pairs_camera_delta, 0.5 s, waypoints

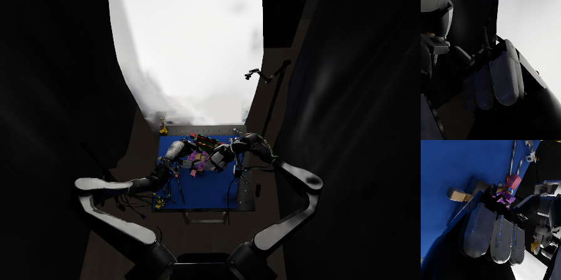R -21 124 1144, -98 13 -14, 12 -13 -98, 11, tips 47 92 64, 49 54 69, 27 75 4, 40 74 -11, 54 71 -26. L -46 73 1144, 99 7 -12, 9 -99 15, 26, tips 30 -101 71, 28 -51 74, 13 -73 13, 26 -76 -3, 41 -77 -15. Camera 1206, 0 -53 -85

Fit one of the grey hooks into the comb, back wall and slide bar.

R: position x=+0 y=+0 z=+0 rotation rx=+0.1 ry=+0.0 rz=+0.0 grip=-11 | L: position x=+7 y=+1 z=+1 rotation rx=-0.3 ry=+0.3 rz=+0.3 grip=+1 thumb thumb_x=+0 thumb_y=+1 thumb_z=+0 index index_x=+0 index_y=-1 index_z=+0 middle middle_x=+0 middle_y=+0 middle_z=+0
